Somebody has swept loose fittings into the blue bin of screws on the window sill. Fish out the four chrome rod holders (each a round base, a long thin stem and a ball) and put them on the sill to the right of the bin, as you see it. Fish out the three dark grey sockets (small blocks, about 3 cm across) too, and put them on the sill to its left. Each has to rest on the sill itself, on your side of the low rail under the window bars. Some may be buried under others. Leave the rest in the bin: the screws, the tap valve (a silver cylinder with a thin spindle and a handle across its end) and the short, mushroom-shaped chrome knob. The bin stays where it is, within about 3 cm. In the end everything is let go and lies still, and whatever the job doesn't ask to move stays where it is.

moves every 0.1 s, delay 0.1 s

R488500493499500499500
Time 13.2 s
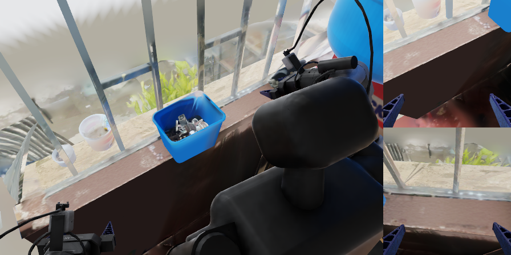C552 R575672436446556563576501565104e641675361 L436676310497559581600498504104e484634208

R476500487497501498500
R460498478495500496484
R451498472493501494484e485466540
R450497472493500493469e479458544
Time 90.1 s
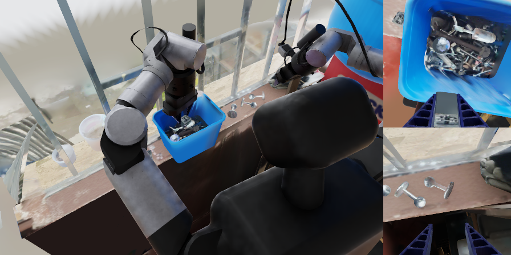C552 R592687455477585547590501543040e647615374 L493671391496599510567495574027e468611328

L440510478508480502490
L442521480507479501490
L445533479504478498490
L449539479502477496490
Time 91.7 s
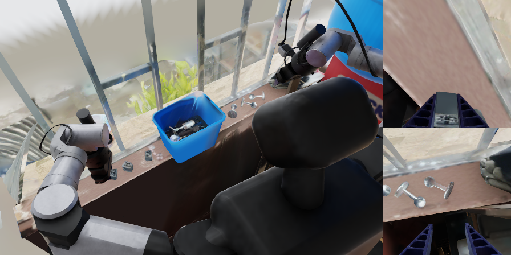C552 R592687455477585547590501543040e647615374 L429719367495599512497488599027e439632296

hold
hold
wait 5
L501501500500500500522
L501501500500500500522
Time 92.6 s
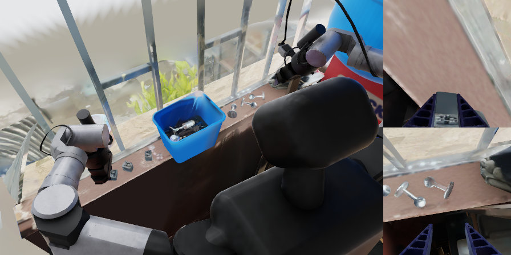C552 R592687455477585547590501543040e647615374 L429719367495599512497488599028e439632296

L500500500500500500517
hold
hold
hold
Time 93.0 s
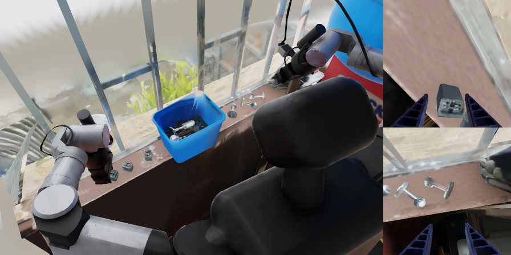C552 R592687455477585547590501543040e647615374 L429719367495599512497488599047e439632296

hold
L499488498
L499477496
L500459498
L502449498
L502449502
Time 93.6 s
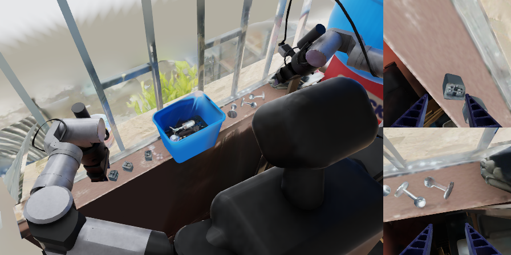C552 R592687455477585547590501543040e647615374 L429708364495599511496489599047e438627293

L503455503
L503466503
L501474503e501497500
L501486501e500501500
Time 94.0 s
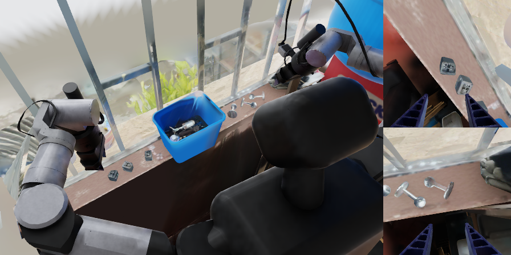C552 R592687455477585547590501543040e647615374 L430692364495599511497489599047e439621292

L501496502
hold
hold
hold
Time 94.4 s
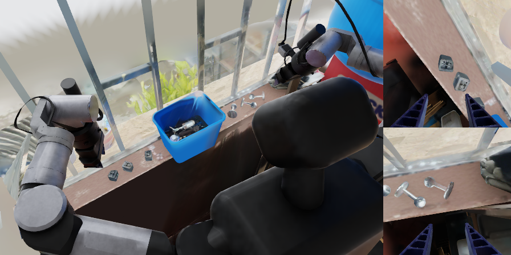C552 R592687455477585547590501543040e647615374 L430690365495599512497488599047e439622292

hold
hold
hold
hold
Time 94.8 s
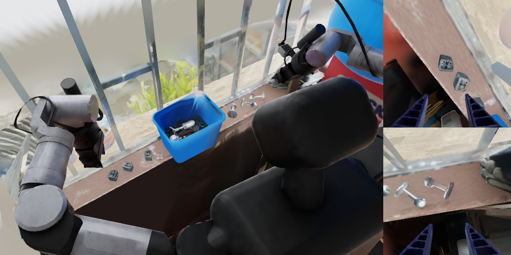C552 R592687455477585547590501543040e647615374 L430690365495599512497488599047e439622293

hold
hold
hold
hold
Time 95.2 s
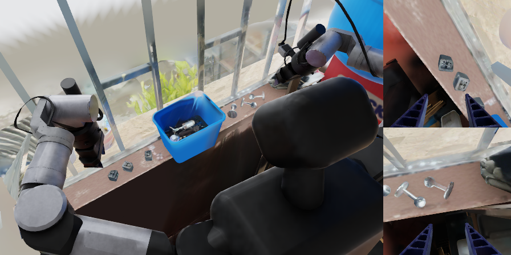C552 R592687455477585547590501543040e647615374 L430689365495599512497488599047e439622293

hold
hold
hold
hold
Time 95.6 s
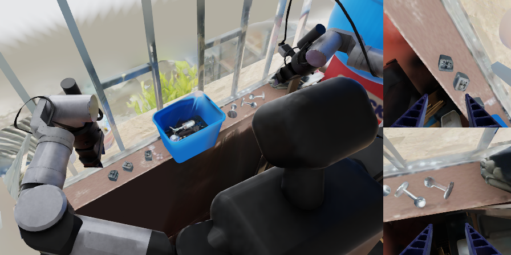C552 R592687455477585547590501543040e647615374 L430689365495599512497488599047e439622293

done
